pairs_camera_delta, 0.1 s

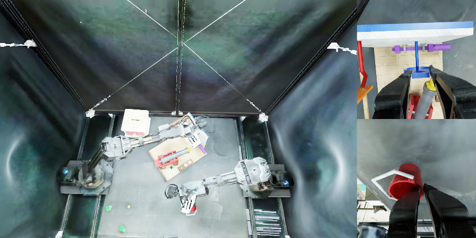R 78 450 1086, 19 60 78, 30 -79 53, 4. L 81 103 1133, 34 22 92, 57 73 -38, 25. Camera 1248, 2 -44 -90

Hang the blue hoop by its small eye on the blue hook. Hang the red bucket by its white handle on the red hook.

R: position x=+0 y=+0 z=+0 rotation rx=+0.0 ry=+0.0 rz=+0.0 grip=-4 | L: position x=+5 y=+0 z=+9 rotation rx=+0.8 ry=+1.3 rz=-0.5 grip=-25
